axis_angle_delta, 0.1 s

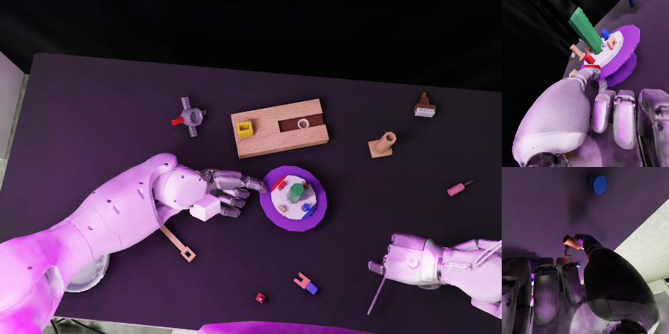R 296 -227 50, 5 -2 -100, -38 -92 0, 13, tips -43 -84 195, -41 -106 196, -24 -78 97, -4 -79 90, 16 -86 80. L 433 38 50, -3 -100 -3, -6 4 -100, 2, tips -37 94 188, -38 103 188, -24 82 99, -5 83 92, 16 87 82. Camera 238 50 953, 26 3 -97, 11 -99 0

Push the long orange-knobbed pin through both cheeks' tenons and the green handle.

right position: 0.0 0.0 0.0; rotation: -0.42 0.82 -0.39 0.1; gripper: 0.0; thumb: 0.0 0.0 0.0
left position: -0.1 -0.3 0.0; rotation: -0.01 0.00 -1.00 6.6; gripper: 0.0; thumb: 0.0 0.0 0.0; index: 0.0 0.0 0.0; middle: 0.0 0.0 0.0; ring: 0.0 0.0 0.0
